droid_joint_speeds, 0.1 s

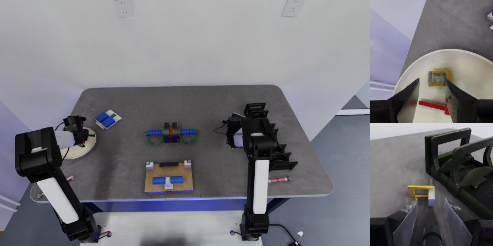R joints 2 129 63 42 28 13, 542 -379 25, 80 -47 -38, -52 -86 -1, 34. L joints 18 112 61 10 -21 20, 446 512 55, 54 56 -63, 28 -83 -49, 31. Camera -126 -53 815, 64 -1 -76, -1 -100 0

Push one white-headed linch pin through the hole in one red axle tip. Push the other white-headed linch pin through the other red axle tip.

[-0.02, 0.08, 0.09, -0.01, -0.03, -0.01, 0.60, 0.02, 0.08, 0.06, 0.03, 0.01, 0.02, 0.65]
